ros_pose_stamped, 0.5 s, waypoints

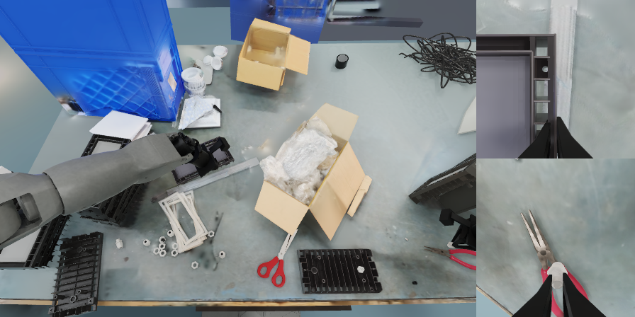R 339 -609 62, -4 4 -100, 82 -57 -5, 10. L 595 158 68, 21 -39 -90, -88 -48 1, 5. Base. Head 0 58. Camera 160 62 819, 53 1 -85, 2 -100 0
right_pose: {position: {x: 0.3393, y: -0.6087, z: 0.0621}, orientation: {x: -0.885, y: -0.465, z: 0.009, w: 0.026}}
right_gripper: {position: 0.0096}
left_pose: {position: {x: 0.5953, y: 0.1584, z: 0.0680}, orientation: {x: 0.839, y: -0.494, z: 0.193, w: 0.119}}
left_gripper: {position: 0.0053}
base: {forward: 0.0000, left: 0.0000, turn_left: 0.000}
head: {pan: 0.000, tilt: 1.016}

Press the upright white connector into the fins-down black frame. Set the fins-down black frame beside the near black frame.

right_pose: {position: {x: 0.3483, y: -0.4908, z: 0.0739}, orientation: {x: -0.868, y: -0.486, z: -0.020, w: 0.101}}
right_gripper: {position: 0.0000}
left_pose: {position: {x: 0.5582, y: 0.1349, z: 0.1562}, orientation: {x: 0.878, y: -0.351, z: 0.197, w: 0.260}}
left_gripper: {position: 0.0000}
base: {forward: 0.0000, left: 0.0000, turn_left: 0.001}
